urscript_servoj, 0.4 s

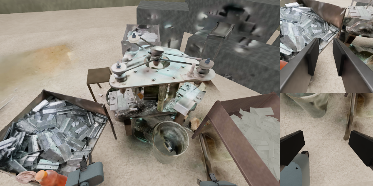R joints 115 -77 -88 -79 17 51 -7, 436 -399 552, 34 1 -94, 3 -100 0, 88. L joints -86 -111 116 -101 92 40 -77, 519 284 745, 79 30 -54, 36 -93 0, 26. Base. Camera 302 -2 1512, 66 0 -75, 0 -100 0
servoj([2.0038, -1.3371, -1.5432, -1.3841, 0.2996, 0.8853, -0.1283]) # right
rq_move(1) # right
servoj([-1.4945, -1.9331, 2.0248, -1.7682, 1.6064, 0.7030, -1.3453]) # left
rq_move(180) # left
set_base([0.000, 0.000, 0.0000])

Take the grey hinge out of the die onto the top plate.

rq_move(182) # left
set_base([0.020, 0.004, -0.0185])
